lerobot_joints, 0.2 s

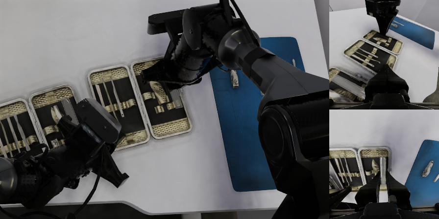R joints 8 112 -65 -2 48 -2, 342 -236 35, 0 0 -100, 25 -97 0, 13. L joints -66 125 -57 -24 -27 9, 243 -134 18, 46 -64 -61, -76 -64 11, 0. Camera 2 -13 851, 32 -23 -92, -6 -97 22
{"right_j1.pos": 8.4, "right_j2.pos": 112.2, "right_j3.pos": -65.4, "right_j4.pos": -2.0, "right_j5.pos": 47.9, "right_j6.pos": -1.7, "right_grip.pos": 13, "left_j1.pos": -65.5, "left_j2.pos": 124.6, "left_j3.pos": -57.3, "left_j4.pos": -24.0, "left_j5.pos": -27.5, "left_j6.pos": 8.8, "left_grip.pos": 0}

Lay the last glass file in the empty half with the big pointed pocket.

{"right_j1.pos": 8.3, "right_j2.pos": 113.1, "right_j3.pos": -65.2, "right_j4.pos": -1.9, "right_j5.pos": 46.7, "right_j6.pos": -1.8, "right_grip.pos": 0, "left_j1.pos": -65.4, "left_j2.pos": 124.8, "left_j3.pos": -57.2, "left_j4.pos": -24.6, "left_j5.pos": -26.4, "left_j6.pos": 8.9, "left_grip.pos": 0}
